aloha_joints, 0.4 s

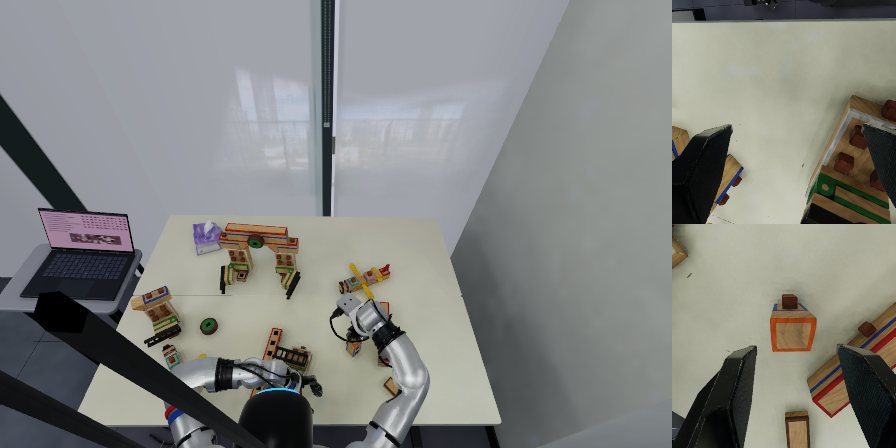R joints -99 -58 76 19 68 78 32, 334 -160 126, 19 15 -97, 63 -78 0, 47. L joints -88 50 -78 -29 8 -6 -63, 191 -20 87, 1 -37 -93, 6 93 -37, 79. Camera -62 -68 1000, 68 -4 -73, -3 -100 2
[-1.537, 0.877, -1.360, -0.514, 0.143, -0.109, -1.108, 0.96, -1.732, -1.020, 1.319, 0.329, 1.194, 1.355, 0.558, 0.57]

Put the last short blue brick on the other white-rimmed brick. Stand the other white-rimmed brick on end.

[-1.608, 0.853, -1.400, -0.446, 0.273, -0.284, -1.255, 0.98, -1.762, -1.034, 1.380, 0.329, 1.254, 1.324, 0.538, 0.58]
